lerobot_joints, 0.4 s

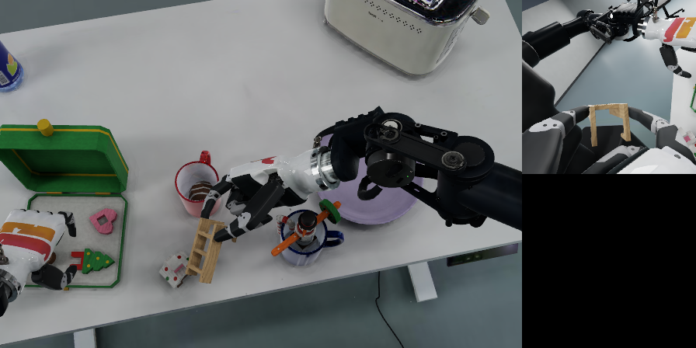R joints 89 -28 -8 76 18 26 -25, 362 36 247, -54 84 -8, 68 38 -63, 40, tips -8 100 205, -9 163 210, -16 119 145, -37 124 145, -55 128 144. L joints -39 58 -29 -101 97 -11 18, 409 265 95, -3 -19 -98, 98 -18 0, 49, tips -16 110 186, -12 185 187, 1 134 131, 21 141 129, 39 150 128. Camera 148 9 948, 37 -7 -93, -18 -98 0
{"right_j1.pos": 89.0, "right_j2.pos": -27.8, "right_j3.pos": -7.9, "right_j4.pos": 76.2, "right_j5.pos": 18.4, "right_j6.pos": 25.6, "right_j7.pos": -25.4, "right_grip.pos": 38, "right_thumb_x.pos": -7.6, "right_thumb_y.pos": 100.4, "right_thumb_z.pos": 204.8, "right_index_x.pos": -8.9, "right_index_y.pos": 162.9, "right_index_z.pos": 209.9, "right_middle_x.pos": -16.1, "right_middle_y.pos": 118.9, "right_middle_z.pos": 144.7, "right_ring_x.pos": -36.5, "right_ring_y.pos": 123.5, "right_ring_z.pos": 144.8, "right_little_x.pos": -54.9, "right_little_y.pos": 128.1, "right_little_z.pos": 144.2, "left_j1.pos": -38.6, "left_j2.pos": 58.0, "left_j3.pos": -28.9, "left_j4.pos": -101.5, "left_j5.pos": 97.0, "left_j6.pos": -10.5, "left_j7.pos": 18.2, "left_grip.pos": 51, "left_thumb_x.pos": -16.1, "left_thumb_y.pos": 110.0, "left_thumb_z.pos": 185.6, "left_index_x.pos": -12.3, "left_index_y.pos": 185.4, "left_index_z.pos": 187.3, "left_middle_x.pos": 1.2, "left_middle_y.pos": 134.2, "left_middle_z.pos": 131.1, "left_ring_x.pos": 20.7, "left_ring_y.pos": 141.0, "left_ring_z.pos": 129.5, "left_little_x.pos": 38.6, "left_little_y.pos": 149.8, "left_little_z.pos": 128.2}

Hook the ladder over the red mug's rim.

{"right_j1.pos": 90.0, "right_j2.pos": -24.6, "right_j3.pos": -8.2, "right_j4.pos": 73.0, "right_j5.pos": 0.3, "right_j6.pos": 27.7, "right_j7.pos": -15.5, "right_grip.pos": 0, "right_thumb_x.pos": -7.5, "right_thumb_y.pos": 100.1, "right_thumb_z.pos": 204.9, "right_index_x.pos": -8.9, "right_index_y.pos": 163.1, "right_index_z.pos": 209.9, "right_middle_x.pos": -16.1, "right_middle_y.pos": 119.0, "right_middle_z.pos": 144.5, "right_ring_x.pos": -36.5, "right_ring_y.pos": 123.5, "right_ring_z.pos": 144.8, "right_little_x.pos": -54.9, "right_little_y.pos": 128.1, "right_little_z.pos": 144.2, "left_j1.pos": -38.6, "left_j2.pos": 58.0, "left_j3.pos": -28.9, "left_j4.pos": -101.5, "left_j5.pos": 97.0, "left_j6.pos": -10.5, "left_j7.pos": 18.2, "left_grip.pos": 48, "left_thumb_x.pos": -16.1, "left_thumb_y.pos": 109.6, "left_thumb_z.pos": 185.6, "left_index_x.pos": -12.4, "left_index_y.pos": 185.8, "left_index_z.pos": 187.4, "left_middle_x.pos": 1.2, "left_middle_y.pos": 134.2, "left_middle_z.pos": 131.1, "left_ring_x.pos": 20.7, "left_ring_y.pos": 141.0, "left_ring_z.pos": 129.4, "left_little_x.pos": 38.5, "left_little_y.pos": 149.8, "left_little_z.pos": 128.2}
